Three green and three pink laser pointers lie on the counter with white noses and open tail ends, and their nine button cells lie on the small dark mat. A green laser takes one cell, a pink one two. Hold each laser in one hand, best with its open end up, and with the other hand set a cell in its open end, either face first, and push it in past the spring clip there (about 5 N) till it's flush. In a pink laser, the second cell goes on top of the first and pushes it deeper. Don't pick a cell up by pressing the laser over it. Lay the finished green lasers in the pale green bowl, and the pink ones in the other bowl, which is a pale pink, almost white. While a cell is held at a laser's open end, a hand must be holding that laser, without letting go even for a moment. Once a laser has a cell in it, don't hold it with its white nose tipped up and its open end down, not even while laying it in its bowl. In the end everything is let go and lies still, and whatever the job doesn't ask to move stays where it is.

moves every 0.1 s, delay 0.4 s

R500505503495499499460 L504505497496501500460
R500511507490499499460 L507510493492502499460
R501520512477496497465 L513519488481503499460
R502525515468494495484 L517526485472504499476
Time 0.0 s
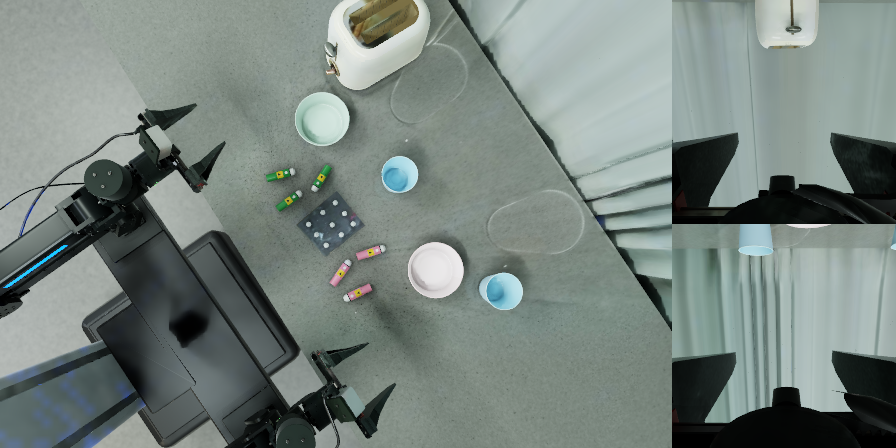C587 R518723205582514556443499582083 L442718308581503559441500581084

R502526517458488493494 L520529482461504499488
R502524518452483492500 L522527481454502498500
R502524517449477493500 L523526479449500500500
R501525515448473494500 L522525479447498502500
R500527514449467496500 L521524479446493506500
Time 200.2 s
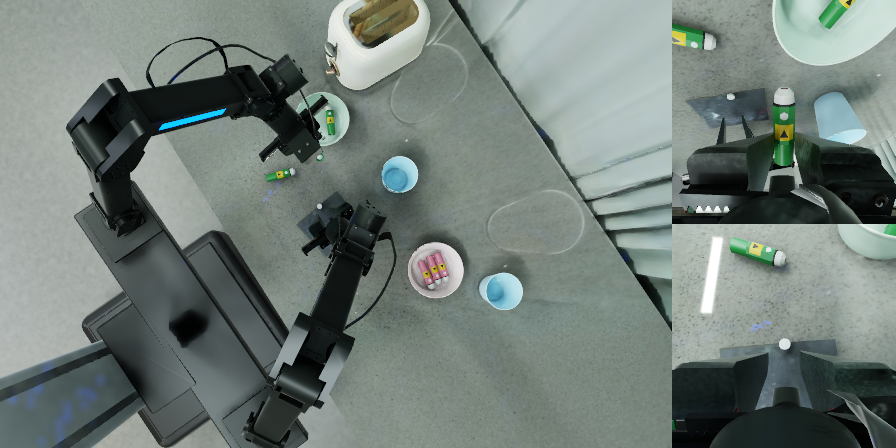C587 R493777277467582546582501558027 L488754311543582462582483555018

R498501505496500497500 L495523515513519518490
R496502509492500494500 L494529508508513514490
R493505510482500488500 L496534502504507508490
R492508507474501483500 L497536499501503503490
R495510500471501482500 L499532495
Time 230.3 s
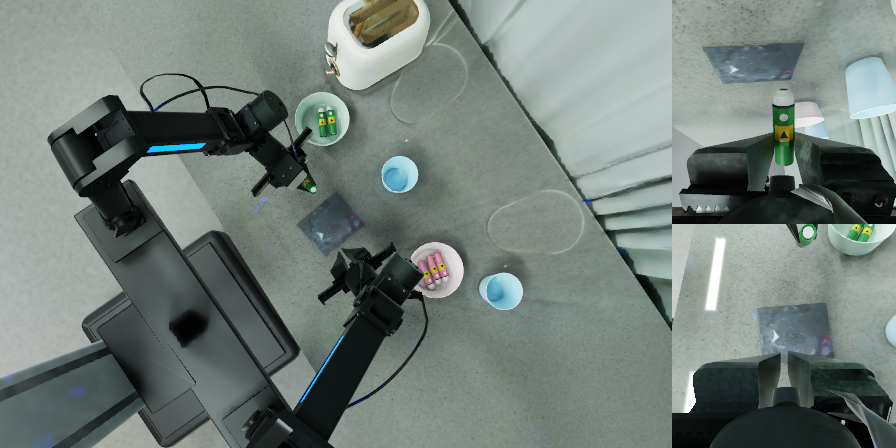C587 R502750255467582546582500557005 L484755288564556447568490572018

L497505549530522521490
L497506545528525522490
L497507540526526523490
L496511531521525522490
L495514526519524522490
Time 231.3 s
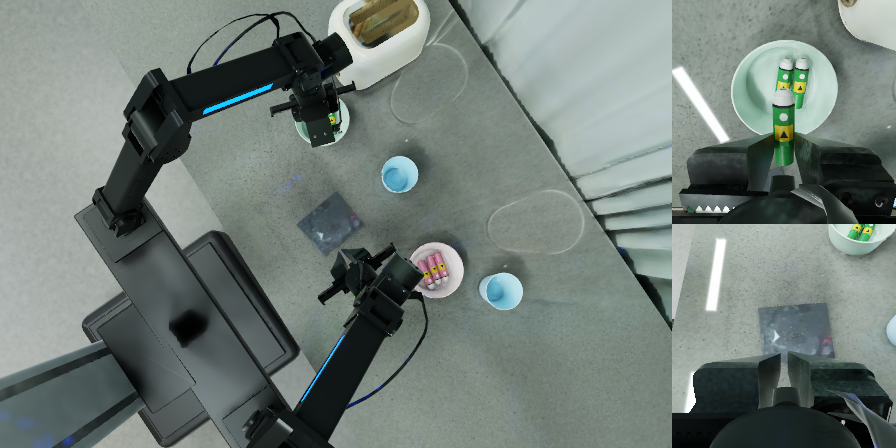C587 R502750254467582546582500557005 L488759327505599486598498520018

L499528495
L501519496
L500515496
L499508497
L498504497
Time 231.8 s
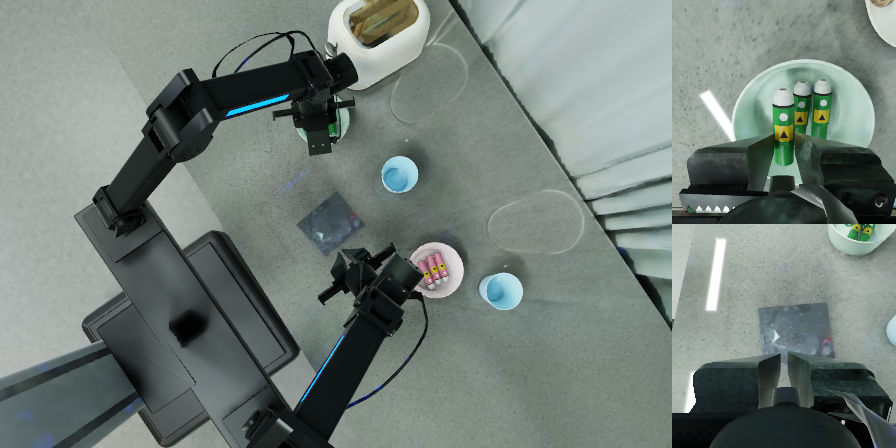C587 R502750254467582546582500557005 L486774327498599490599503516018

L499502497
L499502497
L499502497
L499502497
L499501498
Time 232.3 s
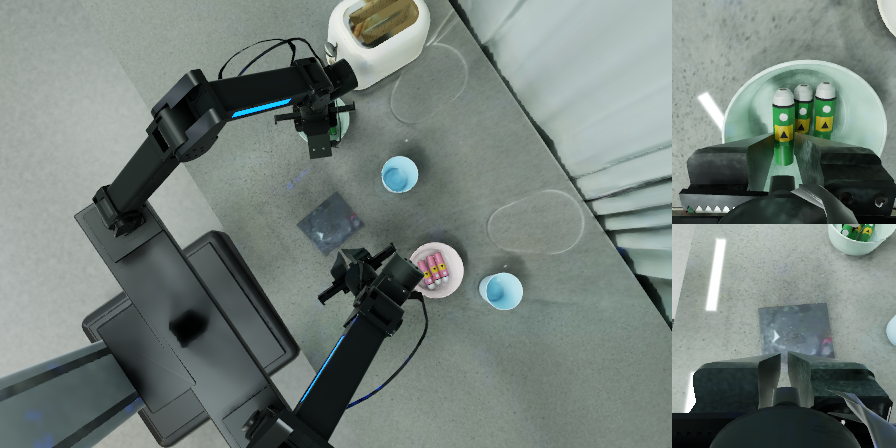C587 R502750254467582547582500557005 L486777326499599490599503515018

L499501498
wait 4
R500500500500500500522 L499500500500500500514
R500500500500500500522 L500500500500500500506
R500500500500500500512
hold
hold
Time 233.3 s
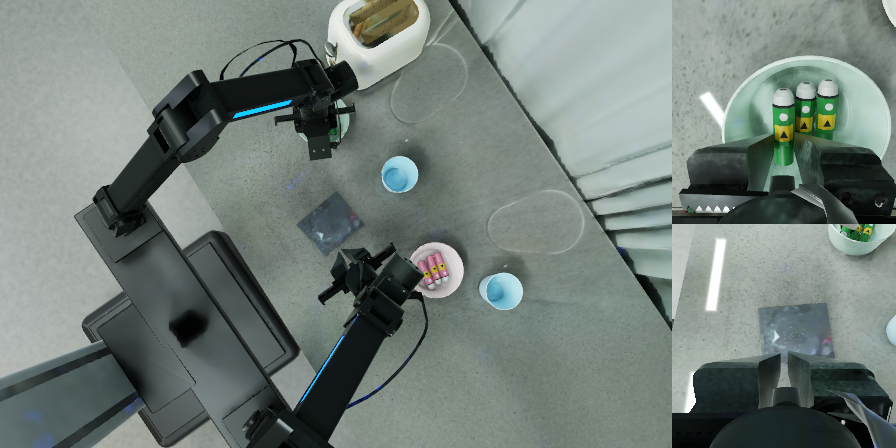C587 R502750254467582547582500557010 L486778326498599490599504515018

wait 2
L500489501
L499479502
L494458504
L489443507
L473448507503500500500
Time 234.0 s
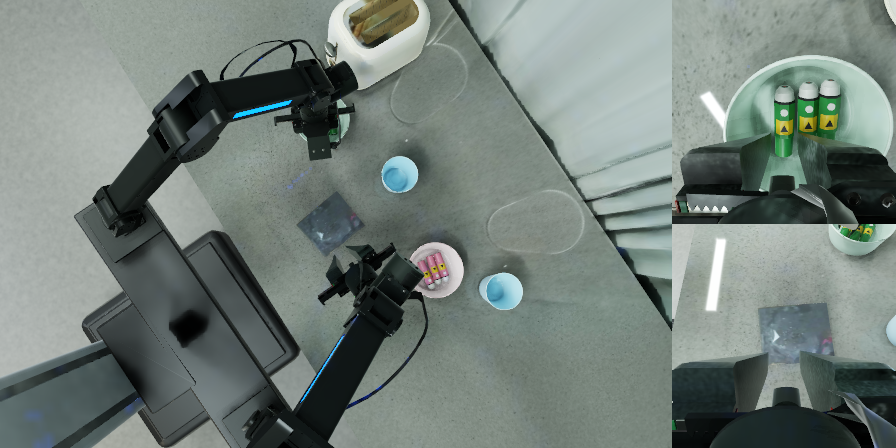C587 R502750254467582547582500557026 L486778325497599489599504515024

L459461505505501501500
L452482506506501502500
L453494509506501501500
L466500509504501500500
L478500508503501500500
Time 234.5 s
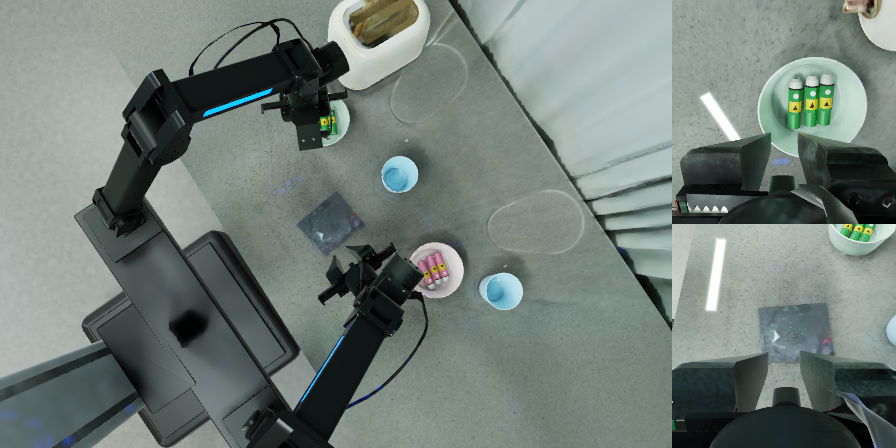C587 R502750254467582547582500557026 L477757327498600492599503515024

L491500505
L497499503
L500498502
L499498502
L499498501
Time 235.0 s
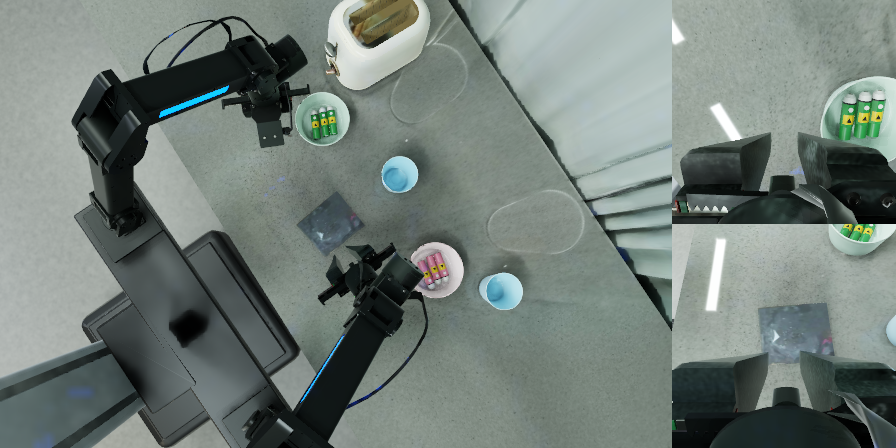C587 R502750254467582547582500557026 L462756330496600497599504515024

L499498501
L500498501
hold
hold
hold
hold
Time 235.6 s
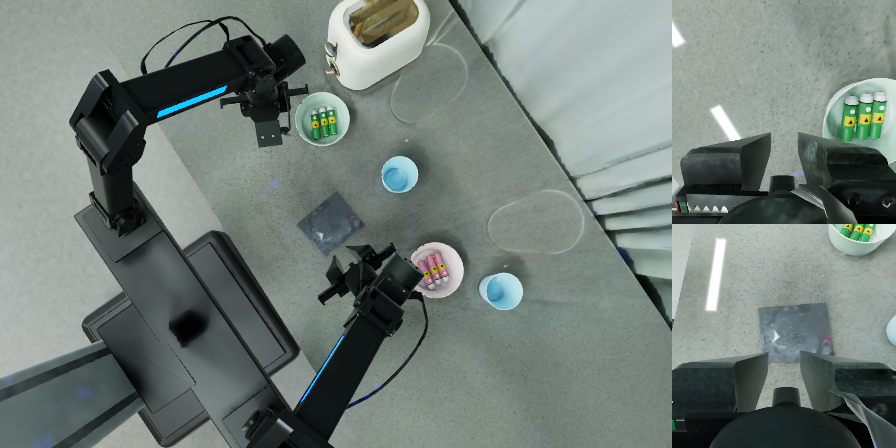C587 R502750254467582547582500557026 L462756330497600498599504515024

hold
hold
hold
hold
hold
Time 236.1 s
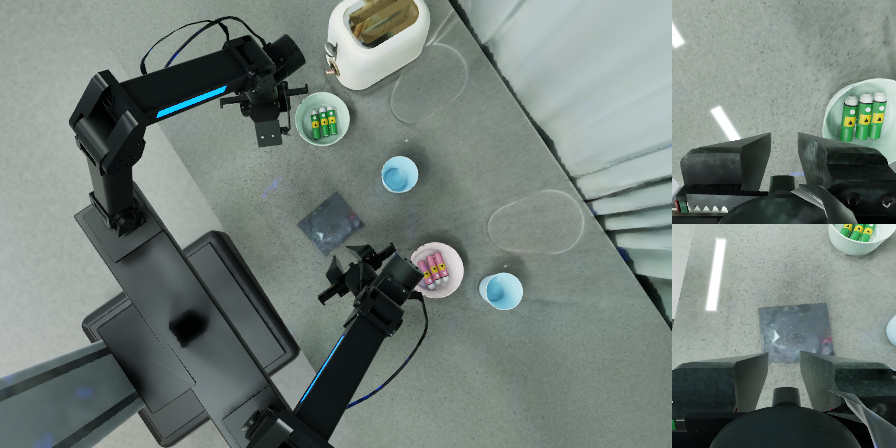C587 R502750254467582547582500557026 L462756330497600498599504515024

hold
hold
hold
hold
hold
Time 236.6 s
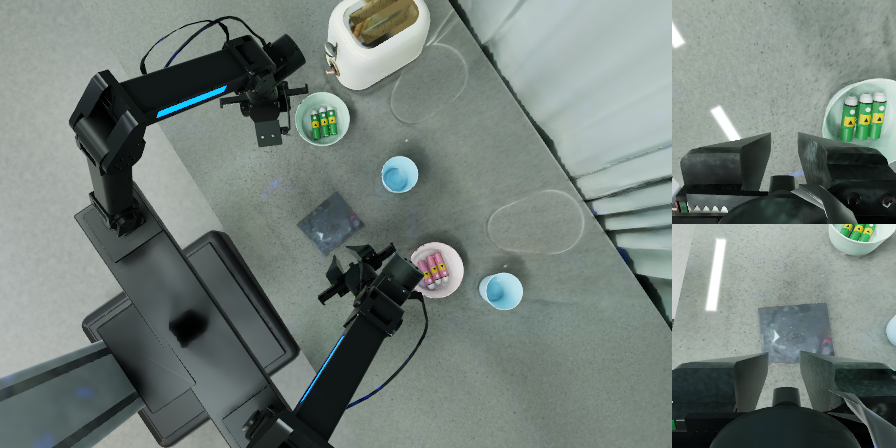C587 R502750254467582547582500557026 L462756330496600498599504515024

done
